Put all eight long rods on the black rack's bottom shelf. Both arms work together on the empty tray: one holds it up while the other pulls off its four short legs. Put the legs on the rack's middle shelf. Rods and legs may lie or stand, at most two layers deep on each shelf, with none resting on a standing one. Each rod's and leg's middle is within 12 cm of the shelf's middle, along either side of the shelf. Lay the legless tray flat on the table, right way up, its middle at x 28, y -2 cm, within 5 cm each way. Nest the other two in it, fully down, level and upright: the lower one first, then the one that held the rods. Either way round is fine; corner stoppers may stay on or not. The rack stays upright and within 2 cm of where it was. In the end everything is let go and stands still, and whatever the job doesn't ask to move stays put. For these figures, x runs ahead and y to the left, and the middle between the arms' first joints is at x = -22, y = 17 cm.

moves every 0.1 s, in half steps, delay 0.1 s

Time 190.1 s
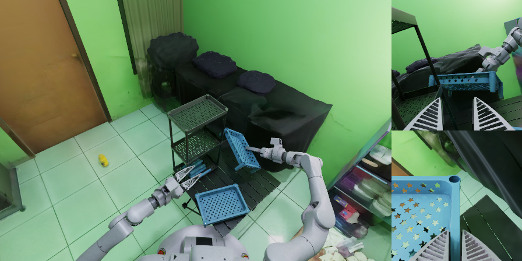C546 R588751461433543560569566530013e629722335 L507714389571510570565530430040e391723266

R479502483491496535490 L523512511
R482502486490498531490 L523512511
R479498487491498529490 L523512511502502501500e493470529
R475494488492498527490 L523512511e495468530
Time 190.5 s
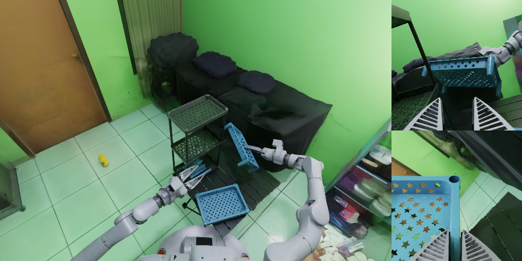C546 R584748459423529557551581528013e625724338 L512716391571509570565531430040e390719272

R475496488492498527490 L524520510499502502500
R475496488493498523490 L524518510
R474496490494498521490 L523516511503502503500
R473496492495498519490 L523514511
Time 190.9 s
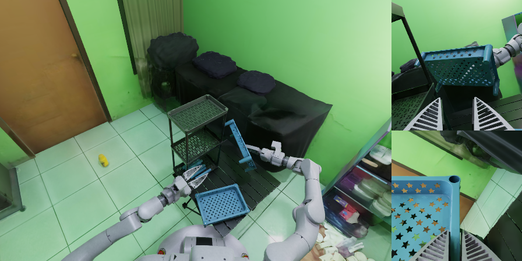C546 R579745458419518555537589525013e623727340 L516720394572510569564531429040e389714279

R473496492495498519490 L522512511501504503500
R473496492495498519490 L522512511
R473498492495498517490 L523514511503504503500e502488537
R473498492495498517490 L523514511504504506500e504488538
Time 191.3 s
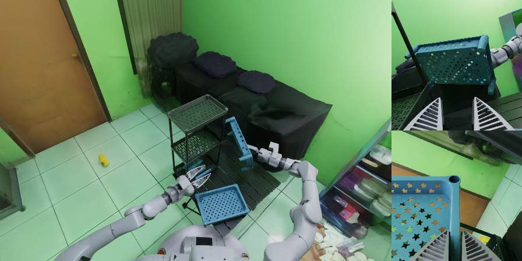C546 R574742457416508554525594524013e621730340 L521725395573511567561532428040e390710286

R474500490493498517490 L520500514505504504500
R472500489493498517490 L521504513505504504500
R469498490495498517490 L523512513505504504500
R469500490495498517490 L523514511502504505500
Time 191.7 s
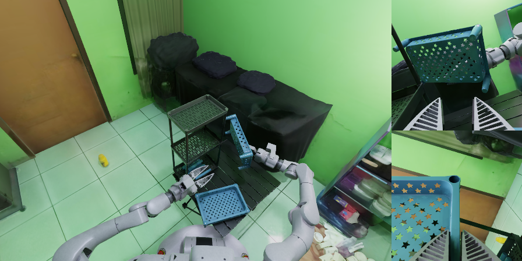C546 R570739456416500554514597522013e620733339 L524726398574511566559535427040e391706292

R473502492494498515490e503516488 L523512511502504505500e504504538
R485506494496498509490e506506490 L522492515509506506500
R500508500 L523476518513506505500
R507492505 L523474518513506505500e500552532
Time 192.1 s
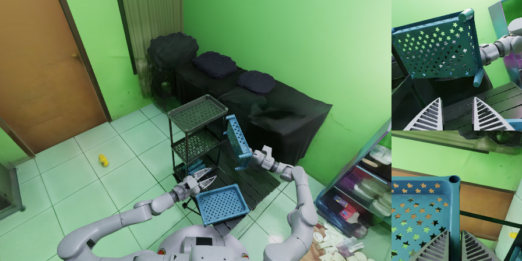C546 R565739454415494552505598519013e620736338 L529734399576516563556535425040e392706300

R506500502 L522472520513506505500e502582529
R502504501 L525496512506508502500
R502504501 L525502514505506504500
R504504501 L521504513505506504500e513562527
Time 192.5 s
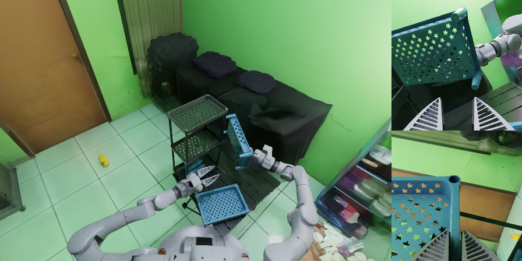C546 R565738455415494552505598520013e620735338 L534734403578515560550542424040e393718307

R504506500 L521504513505506504500e516558526
R503506499e509496493 L523514511500506504500
R503506499e512496492 L523512511502506505500
R506494502 L523508513505506504500
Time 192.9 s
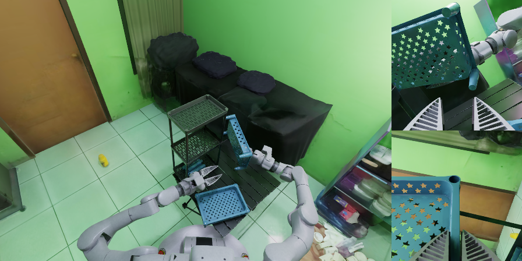C546 R565740455415494552505598519013e621735337 L538736405580517557545545423040e396727312

R504494501 L523512513504508506500
L523510513504508506500
R502504501 L523508513504506506500
R504506501 L522510511502506505500
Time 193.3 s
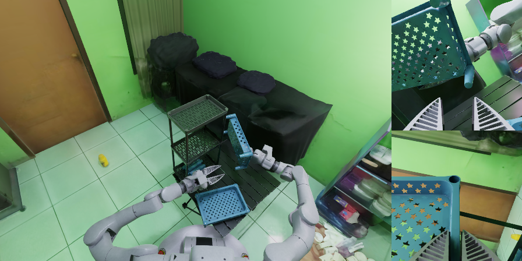C546 R565738455415494552505598520013e622734337 L542739407582519554540549422040e398729317

R504506501 L521510513502506505500
R502504501 L521512513504506506500
R500506500 L523512511504506506500
R500506500 L523510511503506503500
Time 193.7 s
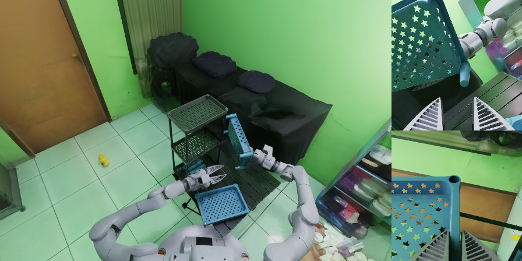C546 R565738455415493552505598520013e622734337 L547743409583521551534552422040e401732322

R500506500 L523510511503506503500
R500506500e509494495 L522508509503506503500
R500506500e509494493 L520506508503506503500
R506492502 L517506507503506503500
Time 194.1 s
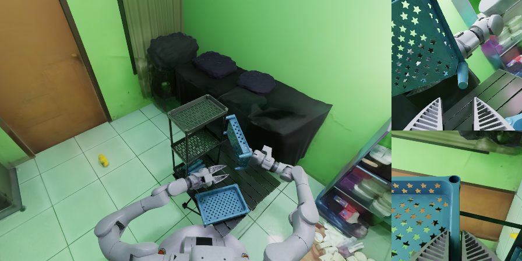C546 R565740455415494552505598519013e622734337 L550746412585523548530554422040e404733326

R504494501 L517506507503504503500
L514502503
R504504501 L514502503501504503500
R504504501 L511506504
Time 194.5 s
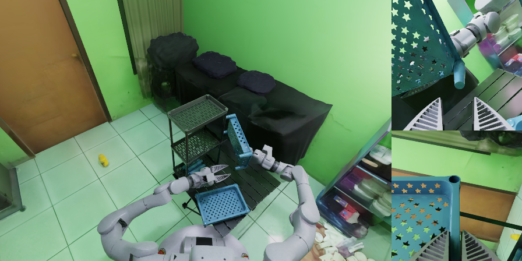C546 R565738455415494552505598520013e623733337 L553747413585523547528556422040e406734329

L513502505
R501504498 L514500501
R501504498 L513500501501502503500
R500504500 L510502502
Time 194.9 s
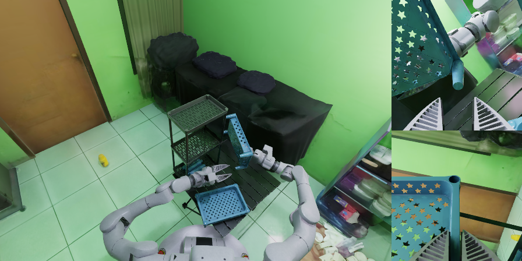C546 R565738455415494552505598520013e623733337 L555747414585524546526557422040e408735331

R500504500 L508500501
R500504500 L508502501
R500504500 L508502501e509512504
R500504500 L508502501
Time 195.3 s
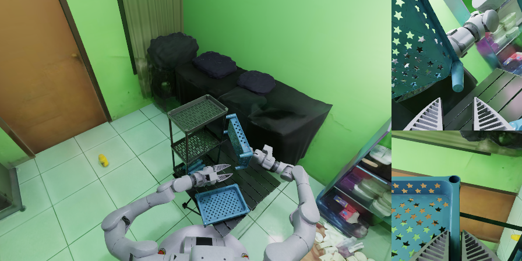C546 R565738455415494552505598520013e623733337 L556747414585524546526557422040e409735332

R500504500e509494495 L509504499
Re509494493 L509504499
R506490502 L511504500
R504492501 L510502502
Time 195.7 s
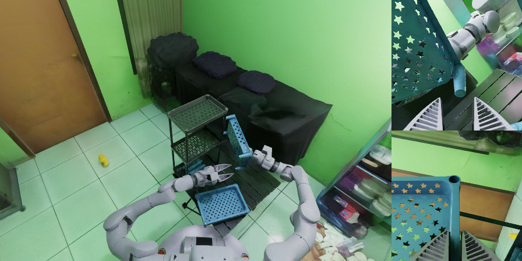C546 R565739455415494552505598519013e623733337 L558747414585524546526557422040e410736333

L507502503
L507500503
L508500501
L504500500
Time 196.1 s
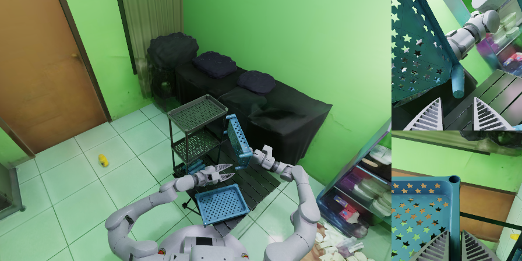C546 R565739455415494552505598520013e623732337 L559747415586525546526557422040e412737334

hold
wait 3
L514500503
L526500504
L529496507
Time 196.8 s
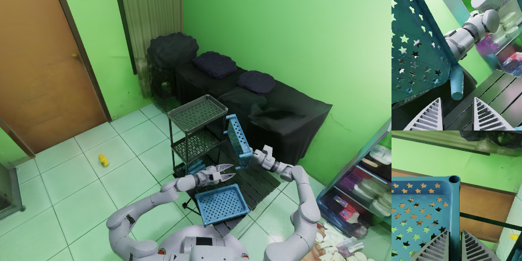C546 R565739455415494552505598520013e623732337 L562748415585525546525557422040e414737336

L529494507
L524494505
L522494504
L523494507
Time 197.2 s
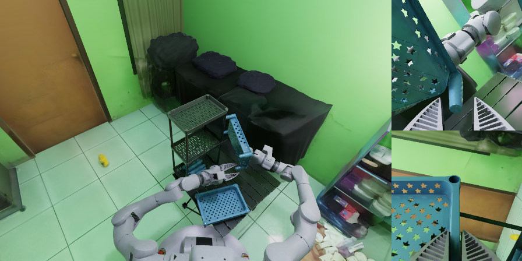C546 R565739455415494552505598520013e623732337 L567747416585525546525557422040e418738339

L517496507
L507496503
hold
L500500500499500502468
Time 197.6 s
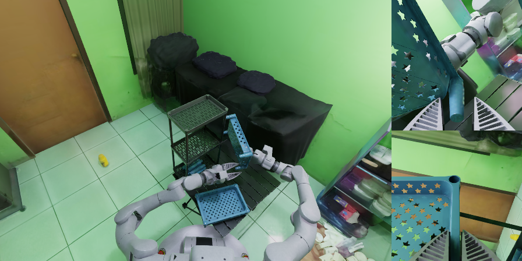C546 R565739455415494552505598520013e623732337 L569747417585525546525557422040e420739341

L500500500499500502468
L501500498500502500485
L501498498500502500492
L493500495500500500492
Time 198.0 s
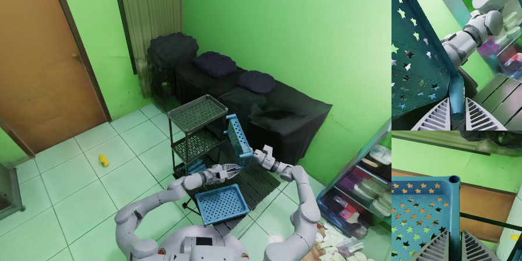C546 R565739455415494552505598520013e623732337 L568747417585525546525557422018e419738341

L486500492500500500491
L485502494
L486502492
L486502492
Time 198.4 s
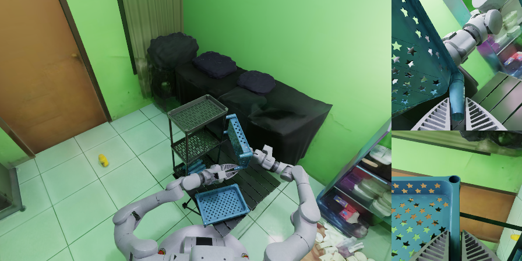C546 R565739455415494552505598520013e623732337 L566747417585526546525558422018e417738339

L486500492
L488500491
L490502492
L493504491
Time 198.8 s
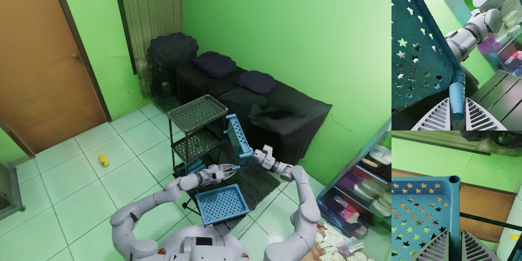C546 R565739455415494552505598520013e623732337 L563747416585525547525558422018e415737338

L493502491
L494502489
L494502489
L495502490
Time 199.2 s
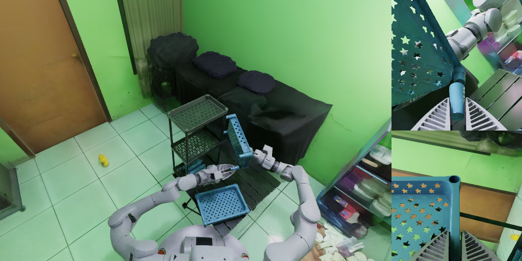C546 R565739455415494552505598520013e623732337 L561747416585525547525558422018e414737336

L497492490
L495482490
L497486492
L500496494
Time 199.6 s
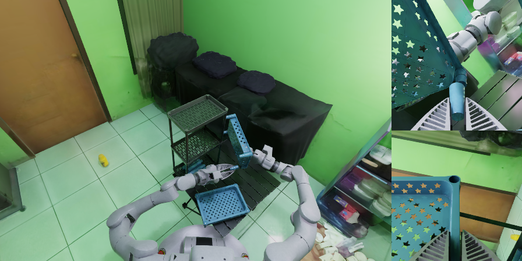C546 R565739455415494552505598520013e623732337 L560745415585525546525558422017e413736336

L502502494
L502502494
L502502494
L502502494
L502502494
L501500496
hold
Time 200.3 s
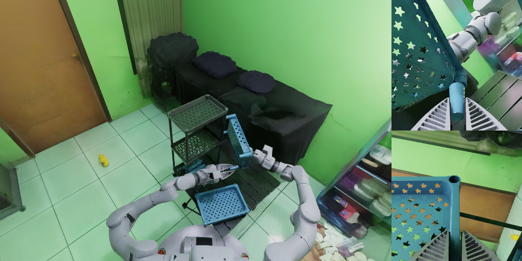C546 R565739455415494552505598520013e623732337 L560745415585525546525557422017e413736336

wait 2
L489494500497492503490
L480486501495482507490
L478480502497478507490
L478478500497478507490
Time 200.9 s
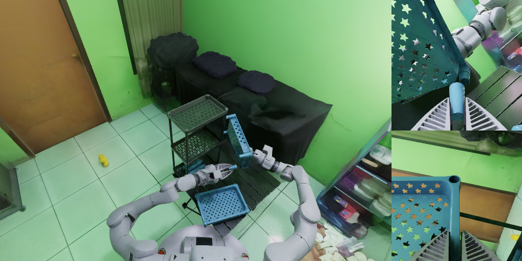C546 R565739455415494552505598520013e623732337 L557744415580529552529556423017e413735337

L478478502494478509490
L480478501494478509490
L482476502495478507490
L483476500495480507490
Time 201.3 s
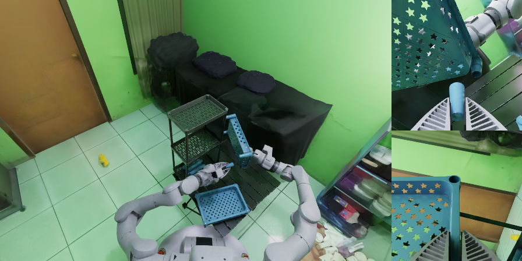C546 R565739455415494552505598520013e623732337 L551740416567537564540555426017e420734344

L484476498495480507490e509406549
L467466513499474508490e502376548
L456462519500470511490e515376549
L451456520499468513490e513354544
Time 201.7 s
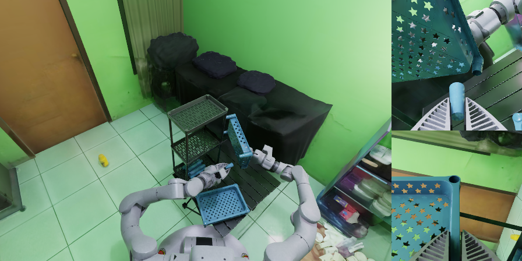C546 R565739455415494552505598520013e623732337 L550739414560542568544553428017e424721351

L449452521497466512490e494272521
L445448526498466510490e491210490
L431428544503462508490e505190455
L430420548504462506490e524222434
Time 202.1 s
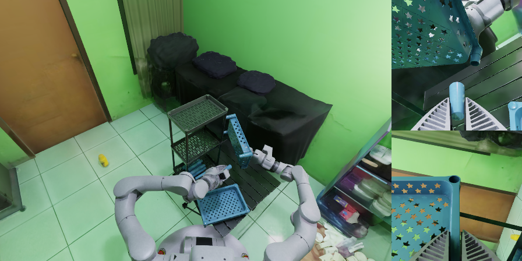C546 R565739455415494552505598520013e623732337 L548741412551550570547553429017e425695354

L435418545505464504490e541260424
L443414540507466505490e551304419
L462416530509474504490e554352429
L479432520507482503490
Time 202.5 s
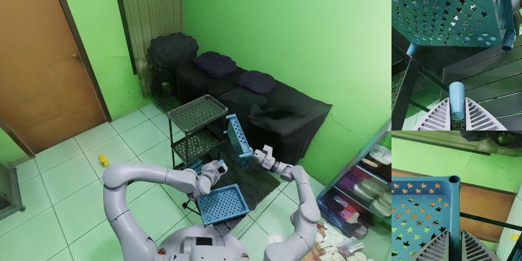C546 R565739455415494552505598520013e623732337 L536732417531553579559554440017e433656343

L483458510502486505490
L479470509500486506490e542440459
L479470509500486506490e543444457
L481466510500486504490
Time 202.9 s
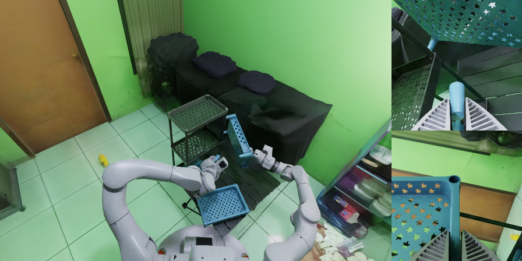C546 R565739455415494552505598520013e623732337 L531727419520556580563556446017e440643334

L479472509500486504490
L476478508500486506490e535462465
L477478508500486506490e540462460
L482472508500488504490
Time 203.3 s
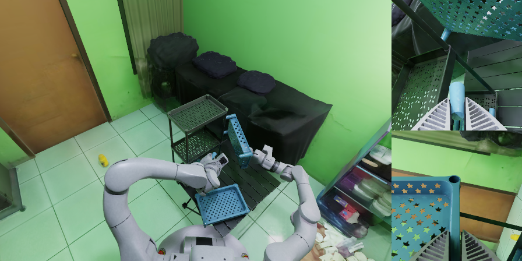C546 R565739455415494552505598520013e623732337 L526724420511558581565557450017e446637329

L482476512499488504490
L476482516498488506490e538474468
L476484516498488506490e545472462
L486478520500492504490
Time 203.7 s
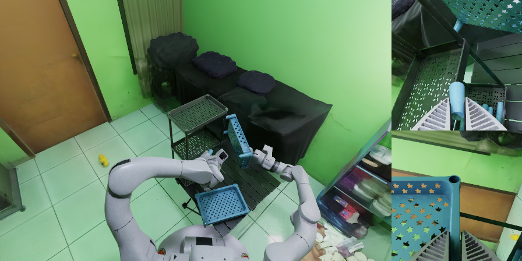C546 R565739455415494552505598520013e623732337 L522721422501560580568558455017e453632323

L486484525500492504490
L488496525499494504490e536490484
L493500528e538488480
L499494530
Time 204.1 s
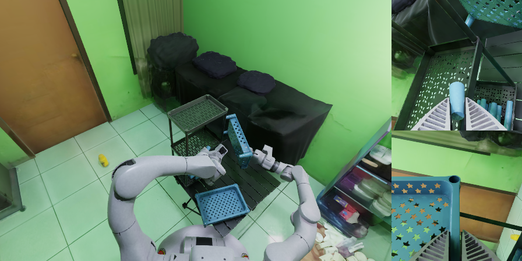C546 R565739455415494552505598520013e623732337 L519720427497561579569558457017e459630320

L500494532
L499500534e529498497
L498504533e535498492
L504492534
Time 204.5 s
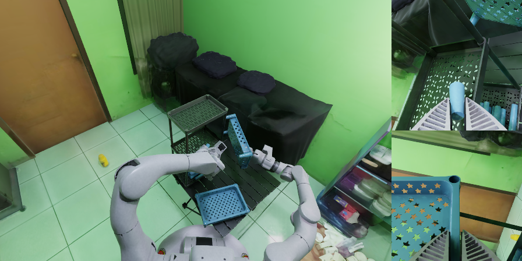C546 R565739455415494552505598520013e623732337 L518720433497562579569558457017e463629320

L502494533
L500502532
L498504532e522506509
L498504532e523506507
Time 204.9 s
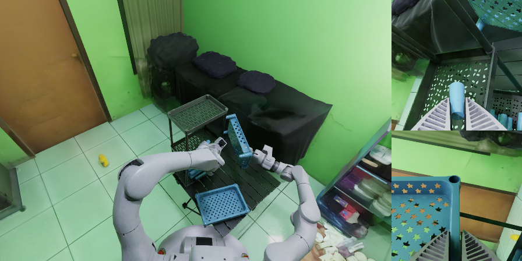C546 R565739455415494552505598520013e623732337 L519720438497561579569558458017e466630321

L499498534
L499500534
L498506533
L498506533
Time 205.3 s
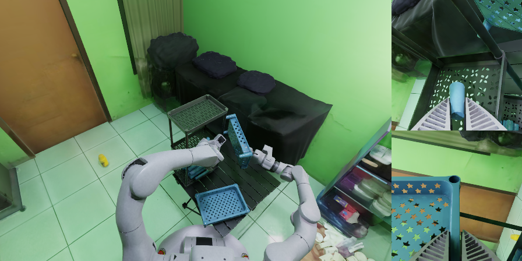C546 R565739455415494552505598520013e623732337 L519720445497561580569558458017e469632323

L496506533
L497504529
L498506527
L498508527
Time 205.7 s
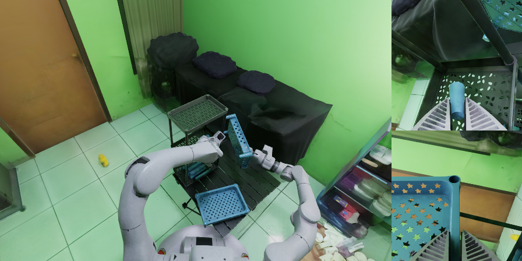C546 R565739455415494552505598520013e623732337 L518721450497561580569558458017e470634326

L497508525
L498506523
L496508520e498514521
L496512516e496514520
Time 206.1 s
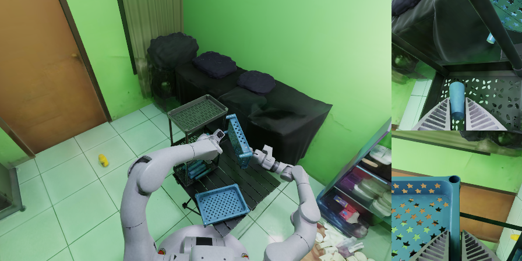C546 R565739455415494552505598520013e623732337 L518722454497561580569558458017e471635329

L495512513
L497508514
L497506514
L497506514
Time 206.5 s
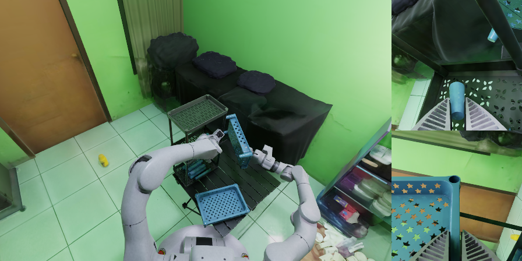C546 R565739455415494552505598520013e623732337 L518724456497561579569558458017e471637331

L499506513
L501502509502500501518
L502500507502500501518
L500498504502500501515
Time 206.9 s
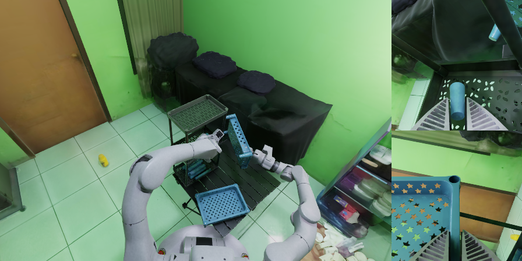C546 R565739455415494552505598520013e623732337 L518725457497561579569558458031e471638332

L499500504
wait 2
L499498504
L499500504
hold
L499486504
L499474504
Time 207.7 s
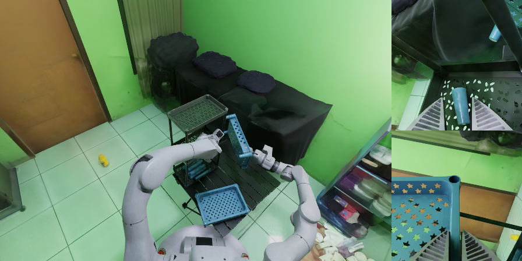C546 R565739455415494552505598520013e623732337 L518725457497561579569558458034e471638332

L499470502
L502482501
L502492501e494502504
Le493504506
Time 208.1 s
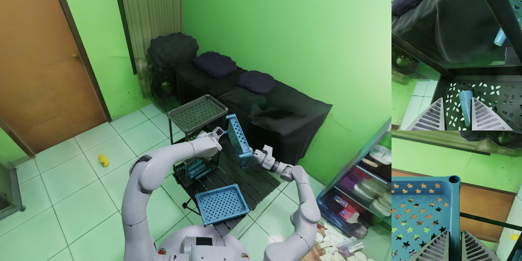C546 R565739455415494552505598520013e623732337 L518721457497560580569559458034e471637331

L497500503
L497498503
L499496504
L499496504
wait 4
